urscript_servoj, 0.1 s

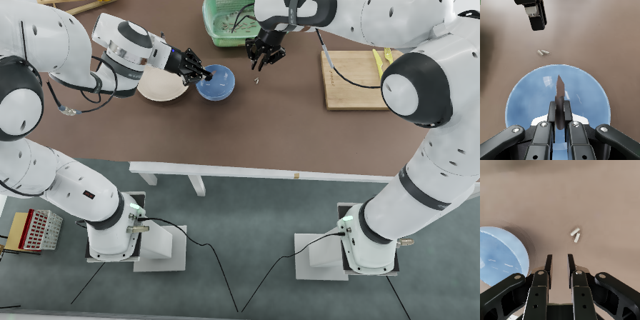R joints 29 14 1 -113 24 125 17, 468 -32 84, -17 29 -94, -2 -96 -29, 21. L joints -29 -8 5 -148 -77 135 124, 417 127 88, 7 -76 -65, -100 -10 0, 11. Camera -199 -11 923, 37 2 -93, 5 -100 0
servoj([0.5128, 0.2442, 0.0255, -1.9784, 0.4174, 2.1841, 0.3038]) # right
rq_move(195) # right
servoj([-0.5091, -0.1393, 0.0824, -2.5770, -1.3373, 2.3573, 2.1726]) # left
rq_move(224) # left

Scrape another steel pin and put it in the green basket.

servoj([0.5392, 0.2261, 0.0238, -2.0071, 0.3449, 2.2121, 0.4019]) # right
rq_move(197) # right
rq_move(255) # left
